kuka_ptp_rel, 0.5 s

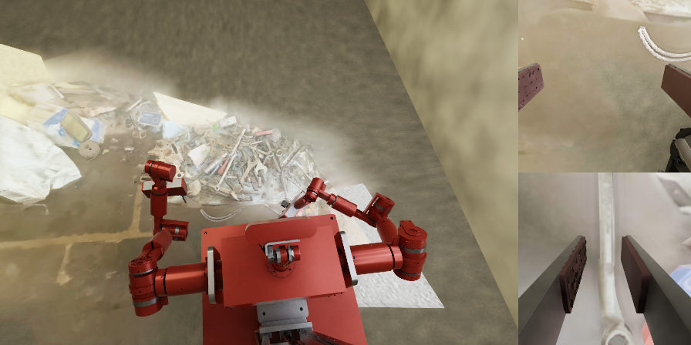R joints 140 -79 -153 -79 54 77 10, 332 -87 29, 10 33 -94, 72 -68 -16, 26. L joints -122 -87 104 -109 -15 142 -21, 385 410 222, -5 1 -100, -1 -100 -1, 94. Camera -113 49 1395, 45 -3 -89, -11 -99 -2

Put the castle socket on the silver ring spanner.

R: PTP_REL {A1 -0.69, A2 -2.49, A3 6.85, A4 -1.14, A5 -4.87, A6 7.66, A7 4.81}
R: GRIP(38.0)
